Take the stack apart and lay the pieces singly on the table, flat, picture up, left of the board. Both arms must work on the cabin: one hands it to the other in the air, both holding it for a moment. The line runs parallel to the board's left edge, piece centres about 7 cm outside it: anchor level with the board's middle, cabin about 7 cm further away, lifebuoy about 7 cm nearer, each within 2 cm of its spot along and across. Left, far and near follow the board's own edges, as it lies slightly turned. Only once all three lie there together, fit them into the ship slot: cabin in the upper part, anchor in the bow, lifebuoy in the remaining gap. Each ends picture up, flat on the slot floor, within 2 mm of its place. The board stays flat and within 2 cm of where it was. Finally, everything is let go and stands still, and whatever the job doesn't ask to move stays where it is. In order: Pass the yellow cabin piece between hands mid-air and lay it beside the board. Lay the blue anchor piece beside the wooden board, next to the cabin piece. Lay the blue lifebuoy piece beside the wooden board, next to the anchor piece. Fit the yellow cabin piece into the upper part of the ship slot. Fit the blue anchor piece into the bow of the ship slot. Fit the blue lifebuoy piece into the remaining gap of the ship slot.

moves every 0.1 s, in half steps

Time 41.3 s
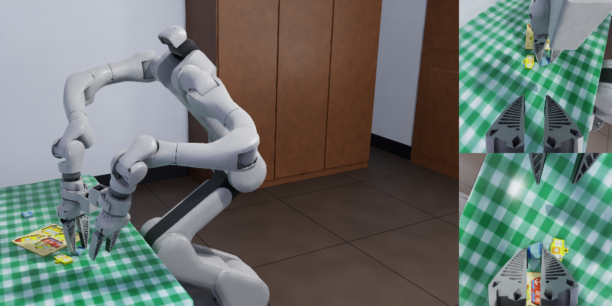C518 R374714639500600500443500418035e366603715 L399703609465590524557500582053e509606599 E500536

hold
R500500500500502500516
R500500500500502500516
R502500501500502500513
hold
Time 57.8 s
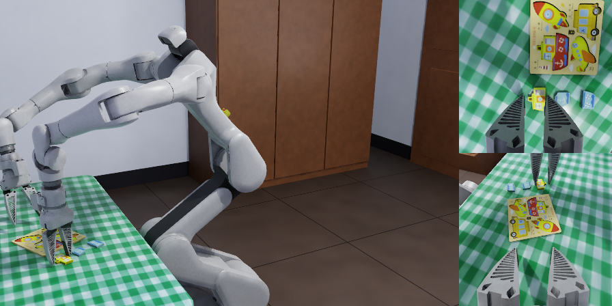C518 R317708683529591470429499429088e351607765 L363715624500600500556500583054e419575605 E500536

L500504500500500500495
L500502500500500500494
L500500500500500500494
L502500501500500500494
L502500501500500500494
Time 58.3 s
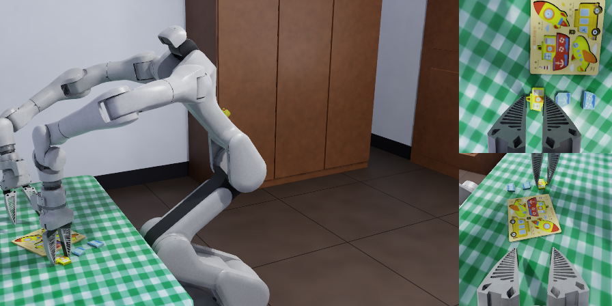C518 R317708683529591470429499429088e351607765 L363715624500600500556500583044e419576605 E500536

L502500501500500500495
L502502501500500500495
L502502501500500500507
hold
hold
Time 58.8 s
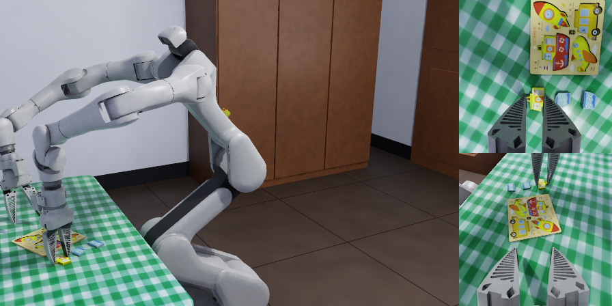C518 R317708683529591470429499429088e351607765 L363715624500600500556500583044e419575605 E500536

hold
L503492499
L503484499
L491466505
L481452511e486456520
L464464529e468462538
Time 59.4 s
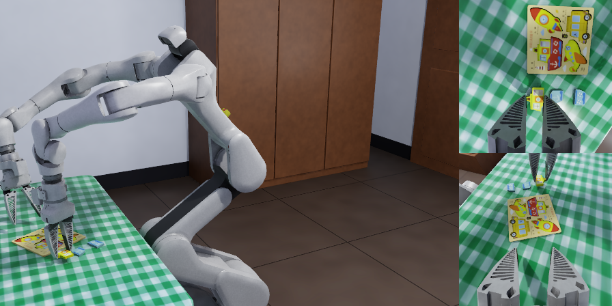C518 R317708683529591470429499429088e351607765 L364710627501600501556499583044e418572607 E500536

L438472541
L430486561
L430492570
L437498569499500502500
L445498567
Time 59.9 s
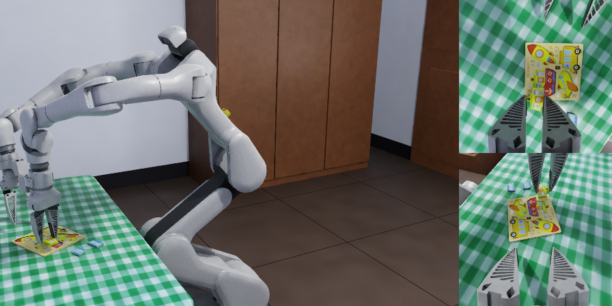C518 R317708683529591470429499429088e351607765 L347706641499600500555500583044e407571621 E500536

L455502551e461496579
L462504546e468492575
L462504528
L478516518
L491524505
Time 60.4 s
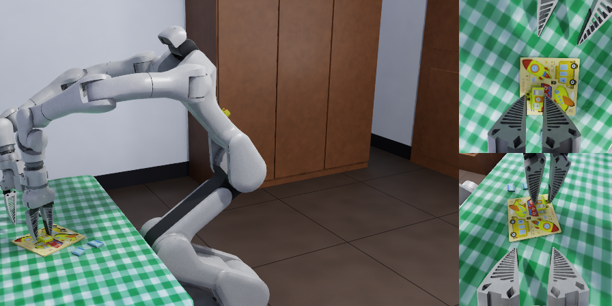C518 R317708683529591470429499429088e351607765 L341708649499600500555500583044e401572634 E500536

L496520500
L496510498e496498513
L496504498e497494512
L490496502
L494496499
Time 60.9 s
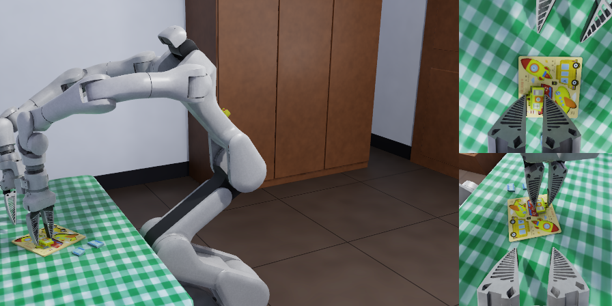C518 R317708683529591470429499429088e351607765 L341711649499600500556500583044e400573636 E500536

L494498499
L494498499
L496498498
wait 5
L501506498
L501512498
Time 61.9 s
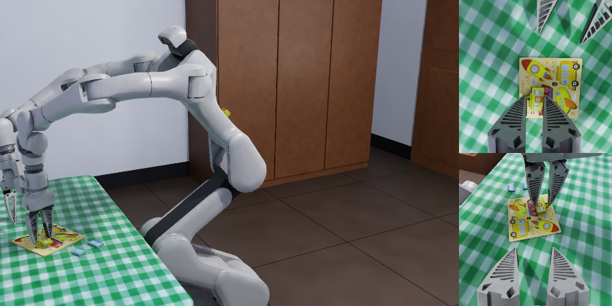C518 R317708683529591470429499429088e351607765 L341711649499600500556501583044e400573636 E500536

L501516498
L502516496498502499500
L501512498
L500510500
L496506498
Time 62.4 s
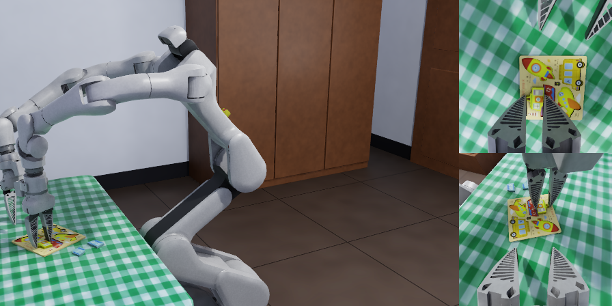C518 R317708683529591470429499429088e351607765 L340713648499600499556501583044e400574637 E500536

L497504496e497494512
Le497492510
L496498503
L498498504
hold
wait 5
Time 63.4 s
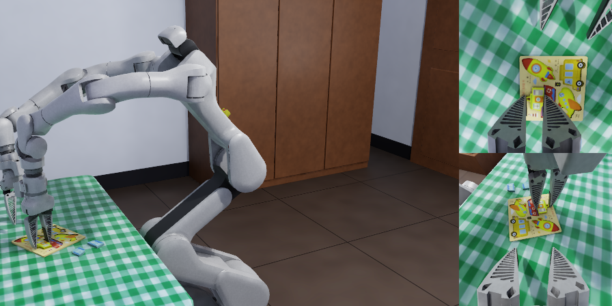C518 R317708683529591470429499429088e351607765 L340714648499600499556501583044e400574638 E500536

L500500500
L498500499
hold
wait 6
L501502498500500500514
hold
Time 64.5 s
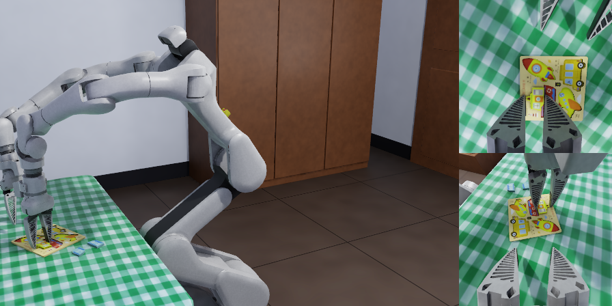C518 R317708683529591470429499429088e351607765 L340714648499600499556501583051e399574639 E500536

L500502500500500500496
L500502500500500500494
L500500500500500500494
L500500500
L500502500
